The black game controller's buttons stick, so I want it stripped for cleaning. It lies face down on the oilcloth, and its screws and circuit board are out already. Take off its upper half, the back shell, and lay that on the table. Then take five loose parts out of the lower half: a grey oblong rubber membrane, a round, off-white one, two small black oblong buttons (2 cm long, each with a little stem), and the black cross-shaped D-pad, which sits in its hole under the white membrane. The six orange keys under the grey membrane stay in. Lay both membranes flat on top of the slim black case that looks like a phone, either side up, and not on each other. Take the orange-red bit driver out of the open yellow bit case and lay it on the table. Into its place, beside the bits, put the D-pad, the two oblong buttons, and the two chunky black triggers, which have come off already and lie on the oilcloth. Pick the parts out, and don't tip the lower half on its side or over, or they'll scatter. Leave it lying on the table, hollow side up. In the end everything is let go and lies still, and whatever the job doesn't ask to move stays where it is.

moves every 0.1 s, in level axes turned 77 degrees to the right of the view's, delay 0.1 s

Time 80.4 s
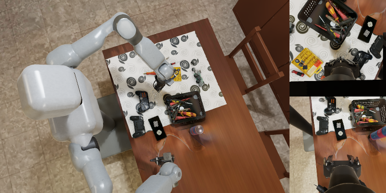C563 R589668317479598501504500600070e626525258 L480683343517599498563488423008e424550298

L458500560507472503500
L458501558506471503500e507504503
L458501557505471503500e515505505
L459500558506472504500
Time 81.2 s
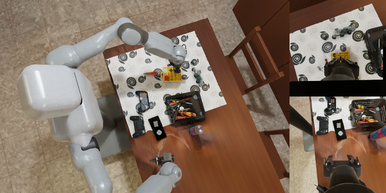C563 R589668317479598501504500600070e626525258 L455683380505598520598499480008e431555300

L493521506
L494520504e499521501
L497517502e492520500
L500515501e493517499
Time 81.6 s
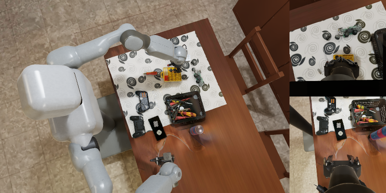C563 R589668317479598501504500600070e626525258 L453691382504598520598500482008e435562302

L499508501e495510499
L498503501e495504499
L498501501
L498501500e496502499
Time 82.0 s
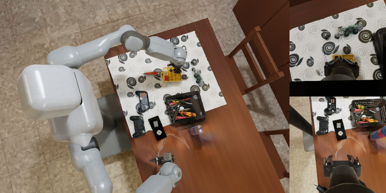C563 R589668317479598501504500600070e626525258 L453693383504598520598500483008e434565302

L498501500e495502499
hold
hold
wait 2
L499500500500500500506
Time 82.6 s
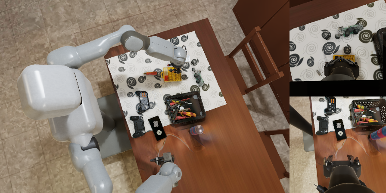C563 R589668317479598501504500600070e626525258 L453693383504598520598500482008e434565302

L500500500500500500506
hold
hold
hold
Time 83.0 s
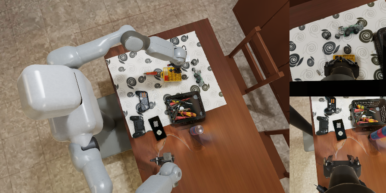C563 R589668317479598501504500600070e626525258 L453693383503598520598500482013e434564302

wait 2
L500491500
L500482500
L497469497501500500540
L494461492500500501540
L485463477500500501540e468458486
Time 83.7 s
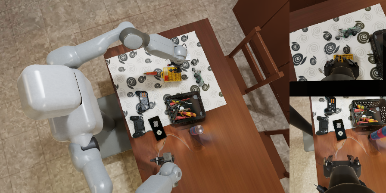C563 R589668317479598501504500600070e626525258 L452685382503598520598500483033e432557301

L478468465500500500528e457459480
L480477459499500499516
L487480463499501499507
L491486474
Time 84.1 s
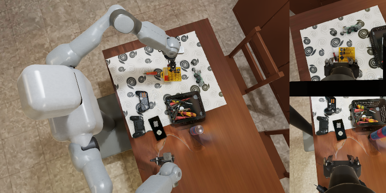C563 R589668317479598501504500600070e626525258 L444672369503598521599500483070e419541294

L490491482
L496496491
L498499497
hold
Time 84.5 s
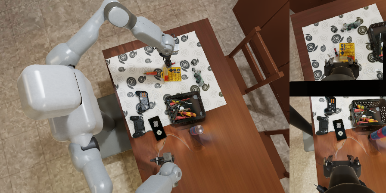C563 R589668317479598501504500600070e626525258 L441669364503598520599500483070e415536290

hold
hold
hold
hold
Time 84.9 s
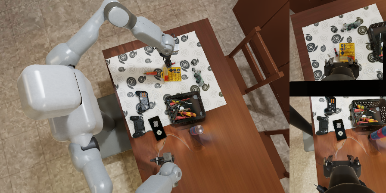C563 R589668317479598501504500600070e626525258 L441669365503598520598500483070e415536290

hold
hold
hold
hold
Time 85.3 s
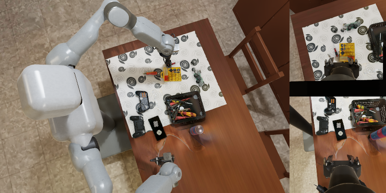C563 R589668317479598501504500600070e626525258 L441669365503598520598500483070e415536290

hold
hold
hold
hold
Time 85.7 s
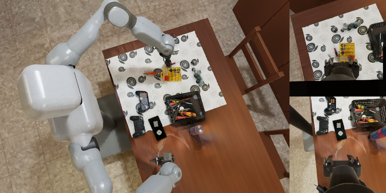C563 R589668317479598501504500600070e626525258 L441670365503598520598500483070e415536290

done
